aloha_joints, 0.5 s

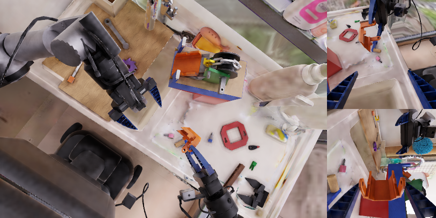R joints 22 -55 -13 -94 35 -72 -101, 284 -276 124, 43 89 -17, 15 12 98, 86. L joints -46 34 -29 -111 90 75 132, 293 -83 165, -17 -81 -56, -98 21 -1, 100. Camera 249 -71 743, 15 -8 -98, 56 -81 15
[-0.806, 0.601, -0.501, -1.937, 1.567, 1.307, 2.299, 0.98, 0.381, -0.961, -0.219, -1.642, 0.618, -1.256, -1.768, 0.84]

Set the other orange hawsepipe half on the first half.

[-0.806, 0.601, -0.501, -1.937, 1.567, 1.307, 2.299, 0.98, 0.298, -0.994, -0.214, -1.713, 0.746, -1.275, -1.938, 0.44]
